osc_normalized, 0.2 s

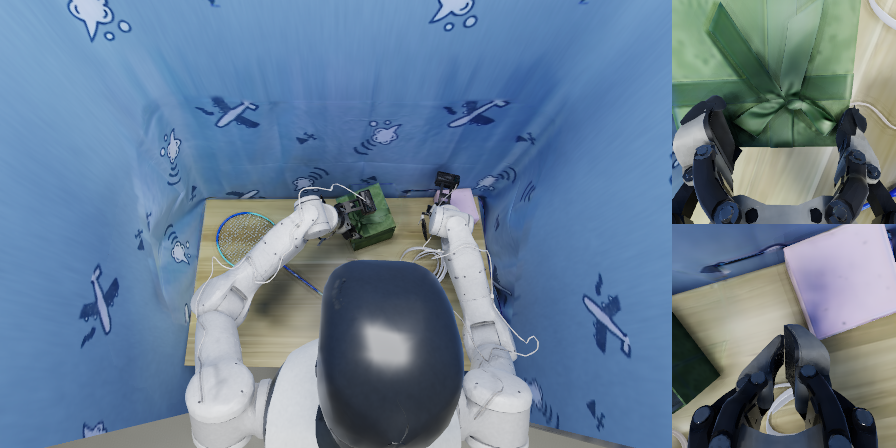R 566 -281 144, 58 -13 -81, -22 -98 -1, 0. L 509 -5 153, 29 -49 -82, -93 -34 -13, 88. Camera 54 39 1244, 38 1 -92, 2 -100 -1

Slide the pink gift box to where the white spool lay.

[-0.002, 0.003, 0.000, -0.003, 0.002, 0.003, 1.00, -0.027, -0.015, -0.007, 0.001, -0.029, 0.015, 0.22]
